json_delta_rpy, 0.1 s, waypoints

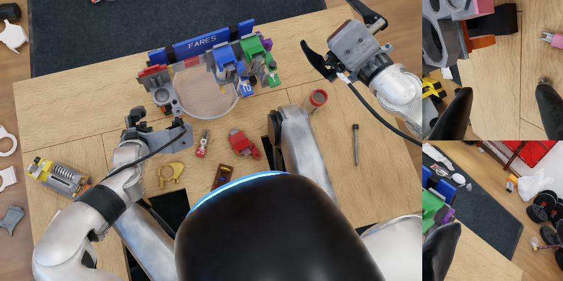R 327 -264 462, 95 9 -29, 23 -82 52, 85. L 356 97 254, 61 -18 -77, -74 21 -64, 61. Camera 118 34 942, 21 -9 -97, -38 -92 0

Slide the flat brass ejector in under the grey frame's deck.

{"right": {"position": {"x": 3.3, "y": -6.5, "z": 7.2}, "rotation": {"roll": -0.9, "pitch": -1.3, "yaw": -0.9}}, "left": {"position": {"x": -28.7, "y": -6.5, "z": -19.1}, "rotation": {"roll": 5.9, "pitch": 12.9, "yaw": 1.5}, "grip": 0.73}}
